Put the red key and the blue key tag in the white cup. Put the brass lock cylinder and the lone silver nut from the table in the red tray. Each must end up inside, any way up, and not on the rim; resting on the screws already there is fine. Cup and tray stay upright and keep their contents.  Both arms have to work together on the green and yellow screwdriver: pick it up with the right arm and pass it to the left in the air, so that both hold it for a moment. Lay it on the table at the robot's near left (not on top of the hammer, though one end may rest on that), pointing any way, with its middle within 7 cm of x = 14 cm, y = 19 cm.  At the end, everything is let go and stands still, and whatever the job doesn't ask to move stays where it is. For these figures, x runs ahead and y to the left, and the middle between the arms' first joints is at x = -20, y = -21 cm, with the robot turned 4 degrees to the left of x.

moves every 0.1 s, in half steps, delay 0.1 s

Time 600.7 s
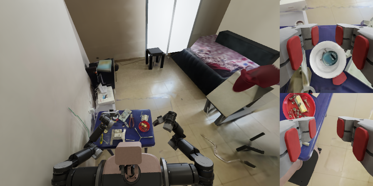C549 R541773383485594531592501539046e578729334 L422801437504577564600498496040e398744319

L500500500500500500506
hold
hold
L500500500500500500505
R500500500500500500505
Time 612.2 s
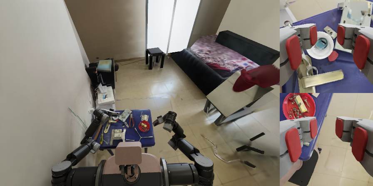C549 R541773383485594531592501539049e578729334 L430793423520587546592500460046e393734326

L531506445489530503500
L526508456490524503507
L522508468492518502500
L512506484496510501500
L503500497500502500505e510502497
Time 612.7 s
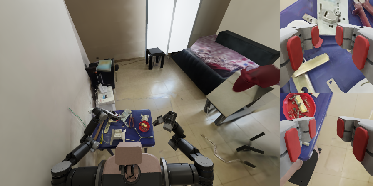C549 R541773383485594531592501539046e578729334 L436794413526590535582498443042e393731327

Le510504497
hold
L500500500500500500505
hold
R500500500500500500506
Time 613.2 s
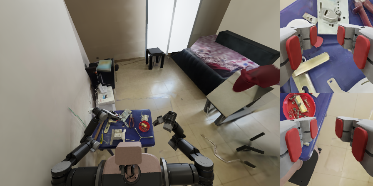C549 R541773383485594531592501539048e578729334 L435794413526590535582499443040e393731327

hold
hold
hold
hold
L500500500500500500505
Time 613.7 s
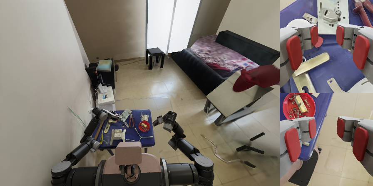C549 R541773383485594531592501539047e578729334 L435794413526590535582499443045e393731327

hold
R500500500500500500505
L500500500500500500505
hold
hold
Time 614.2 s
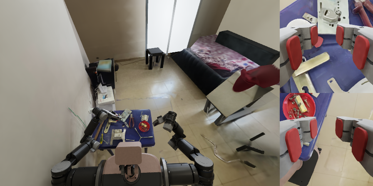C549 R541773383485594531592501539048e578729334 L435794413526590535582499443038e393731327

L500500500500500500509
hold
hold
L500500500500500500506
hold
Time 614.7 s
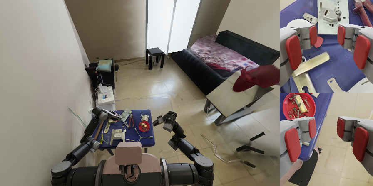C549 R541773383485594531592501539047e578729334 L435794413526590535582499443044e393731327

hold
R500500500500500500505 L500500500500500500507
hold
hold
L500500500500500500509
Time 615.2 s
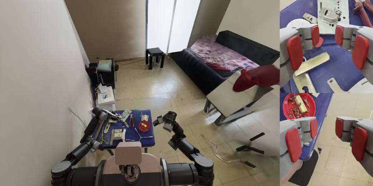C549 R541773383485594531592501539045e578729334 L435794413526590535582499443042e393731327

hold
hold
L500500500500500500507
R500500500500500500505
hold
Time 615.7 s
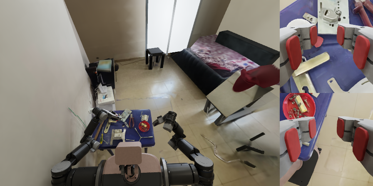C549 R541773383485594531592501539048e578729334 L435794413526590535582499443039e393731327

L500500500500500500506
hold
hold
hold
hold
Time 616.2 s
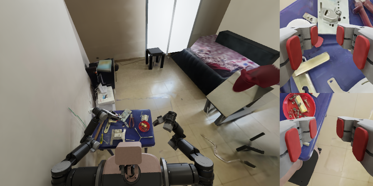C549 R541773383485594531592501539044e578729334 L435794413526590535582499443045e393731327

R500500500500500500506
hold
L500500500500500500506
hold
hold
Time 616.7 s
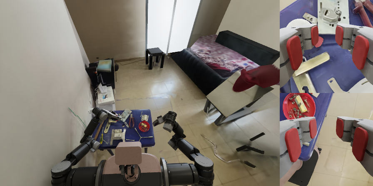C549 R541773383485594531592501539047e578729334 L435794413526590535582499443041e393731327

L500500500500500500505
hold
R500500500500500500505
L500500500500500500507
hold
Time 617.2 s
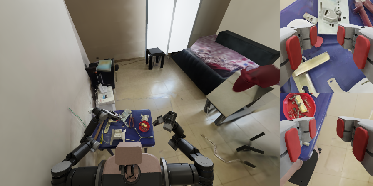C549 R541773383485594531592501539042e578729334 L435794413526590535582499443044e393731327

hold
L500500500500500500508
hold
hold
L500500500500500500506
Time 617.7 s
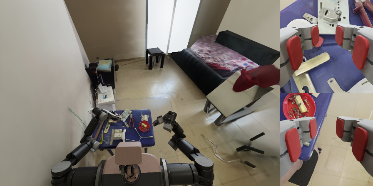C549 R541773383485594531592501539048e578729334 L435794413525590535582499443047e393731327

hold
hold
R500500500500500500505
hold
hold
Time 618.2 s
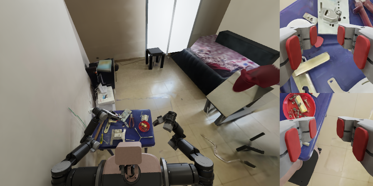C549 R541773383485594531592501539042e578729334 L435794413525590535582499443040e393731327

R500500500500500500505
hold
hold
hold
hold
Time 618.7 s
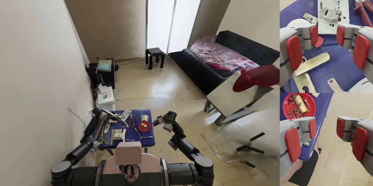C549 R541773383485594531592501539048e578729334 L435794413525590535582499443048e393731327

hold
hold
L500500500500500500505
hold
hold
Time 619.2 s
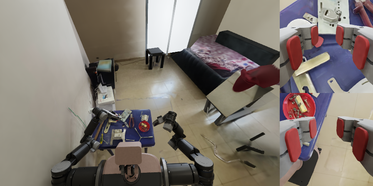C549 R541773383485594531592501539042e578729334 L435794413525590535582499443040e393731327

R500500500500500500505 L500500500500500500507
hold
hold
L502500499500500500508
hold
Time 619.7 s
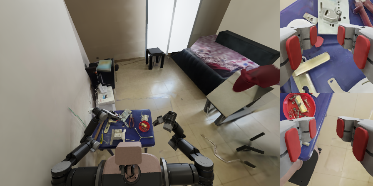C549 R541773383485594531592501539048e578729334 L435794413525590535582499443043e393732327

hold
L506502494503500497472
L512502490505500496464
L510516491
L505526496502500499505
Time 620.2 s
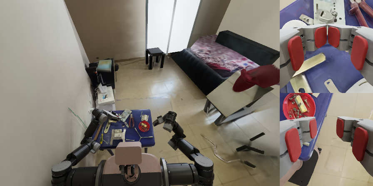C549 R541773383485594531592501539043e578729334 L438795412528589537582499442007e393735325

R500500500500500500506 L501528498
L499526498
L500514500
L500504500
hold
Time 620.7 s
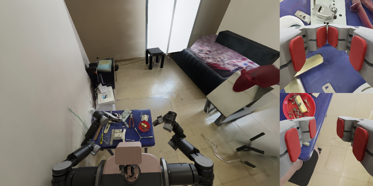C549 R541773383485594531592501539049e578729334 L439800411528588538582498443010e393739323

hold
hold
hold
L500502500
L500504500
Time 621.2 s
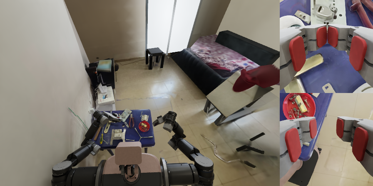C549 R541773383485594531592501539043e578729334 L439800411528588538582498443010e393739323

R500500500500500500505 L500506500
L502506499
hold
L500502500
L500504500
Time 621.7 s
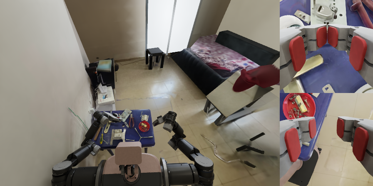C549 R541773383485594531592501539048e578729334 L439800412528588538582498443010e393739323

L500506500
L500506500
L500504500
L500504500
L500506500
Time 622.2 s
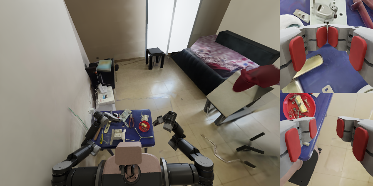C549 R541773383485594531592501539045e578729334 L439801412528588538582498443010e393739323

R498500501500500500505 L500506500
L499506498
L500504500
L500504500
L500504500
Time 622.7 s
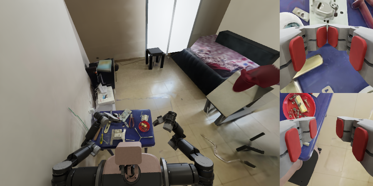C549 R541773383485594531592501539047e578729334 L439803411528588538582498443010e393740322

L500504500
L500506500
R500500500500500500505 L500506500
L500504500
L500504500
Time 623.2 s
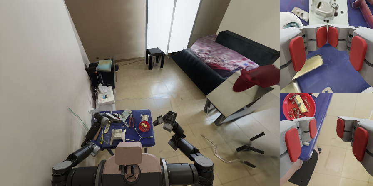C549 R541773383485594531592501539042e578729334 L439804411528588538582498443010e393741322

R500500500500500500505 L500506500
L500506500
hold
hold
hold
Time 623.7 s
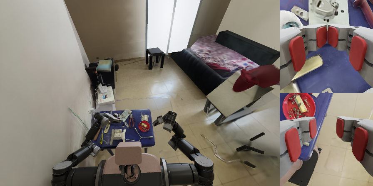C549 R541773383485594531592501539048e578729334 L439805411528588538582498443010e393741322

hold
hold
R500500500500500500505
hold
hold
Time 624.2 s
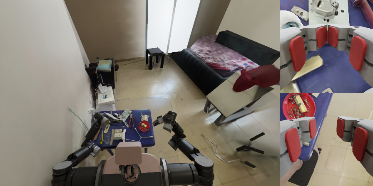C549 R541773383485594531592501539045e578729334 L439805411528588538582498443010e393741322

R500500500500500500505
hold
hold
hold
hold
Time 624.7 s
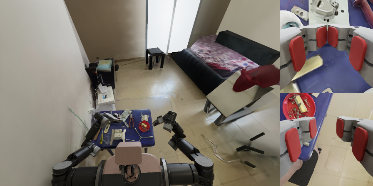C549 R541773383485594531592501539047e578729334 L439805411528588538582498443010e393741322

hold
hold
hold
hold
hold
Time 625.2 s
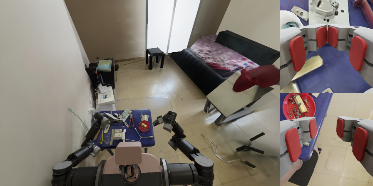C549 R541773383485594531592501539045e578729334 L439805411528588538582498443010e393741322

R500500500500500500505
hold
hold
hold
hold
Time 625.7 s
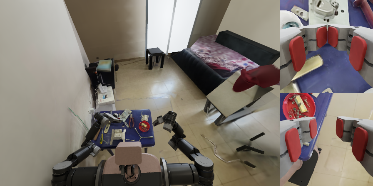C549 R541773383485594531592501539048e578729334 L439805411528588538582498443010e393741322

hold
hold
R500500500500500500506
hold
hold
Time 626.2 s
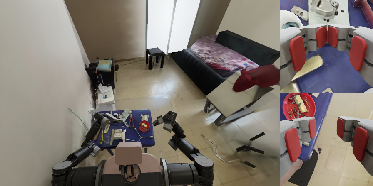C549 R541773383485594531592501539043e578729334 L439805411528588538582498443010e393741322

hold
hold
hold
hold
hold
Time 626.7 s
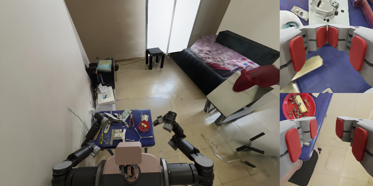C549 R541773383485594531592501539046e578729334 L439805411528588538582498443010e393741322

hold
hold
R500500500500500500505
hold
hold
